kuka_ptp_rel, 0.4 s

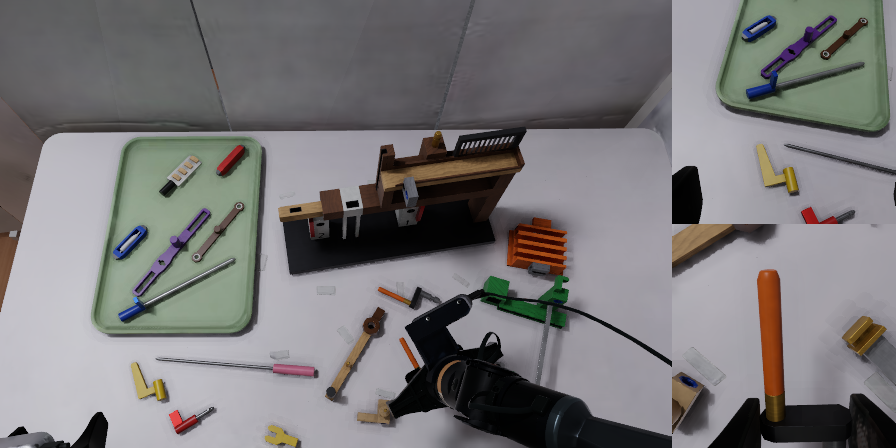R joints 52 86 -34 -22 32 44, 187 -124 80, 26 9 -96, 46 -89 4, 37. L joints 1 4 -29 1 67 -12, 104 310 248, 79 1 -62, 13 -98 15, 85. Camera 67 12 864, 41 -1 -91, -1 -100 0

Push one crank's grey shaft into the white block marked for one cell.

R: PTP_REL {A1 4.18, A2 -11.35, A3 5.08, A4 -10.87, A5 -2.65, A6 -9.77}
R: GRIP(0.0)
L: PTP_REL {A1 -8.94, A2 11.77, A3 0.50, A4 -18.40, A5 -13.31, A6 -1.95}
L: GRIP(23.2)
